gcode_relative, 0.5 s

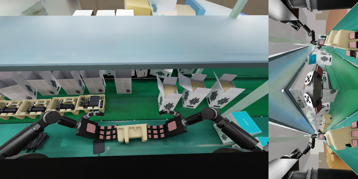R 448 -179 176, 77 57 -28, -64 71 -30, 117, tips -38 84 167, 68 207 223, 65 229 194, 64 252 165. L 447 179 175, 80 -56 -23, 60 72 34, 117, tips -33 -92 163, 50 -216 210, 54 -234 177, 51 -258 150. Base. Camera 114 -1 938, 61 -2 -79, -3 -100 1

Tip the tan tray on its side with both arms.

T1 G91 G1 X-0.3 Y-3.6 Z-1.2
T1 M100 (middle) -0.3 3.5 3.1
T1 M100 (ring) 0.0 1.5 1.2
T2 G91 G1 X-0.8 Y3.9 Z-2.1 A0.0 B0.0 C0.0 S117.3
T2 M100 (index) 0.5 -0.9 0.7
T2 M100 (middle) -0.3 -2.3 1.9
T2 M100 (ring) -0.4 -1.2 0.9
